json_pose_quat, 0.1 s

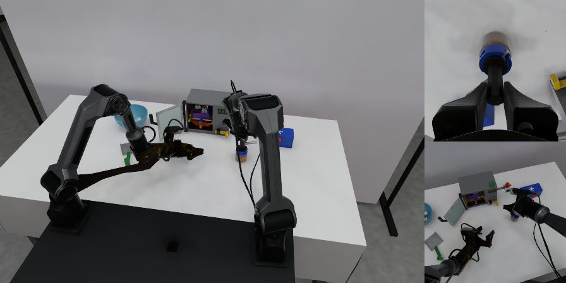R 431 -181 115, 31 -15 -94, 44 90 0, 18. L 379 -1 75, 61 -70 -39, 60 72 -36, 70. Camera -498 -229 888, 75 13 -65, 18 -98 0
{"right": {"position": [0.431, -0.181, 0.115], "rotation": [0.171, 0.221, 0.959, -0.039], "gripper": 0.018}, "left": {"position": [0.379, -0.001, 0.075], "rotation": [0.448, 0.187, 0.811, -0.325], "gripper": 0.070}}

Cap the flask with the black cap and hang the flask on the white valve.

{"right": {"rotation": [0.170, 0.221, 0.959, -0.040], "gripper": 0.000}, "left": {"position": [0.393, -0.036, 0.066], "rotation": [0.442, 0.266, 0.771, -0.374], "gripper": 0.071}}
